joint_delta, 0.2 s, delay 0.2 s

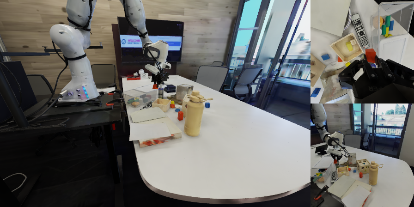R joints -13 27 20 -129 15 152 -32, 515 117 195, -7 28 -96, -38 88 28, 31. Camera 199 -831 448, 28 88 -39, 95 -31 0

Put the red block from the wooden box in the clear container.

R493445562383546602484469
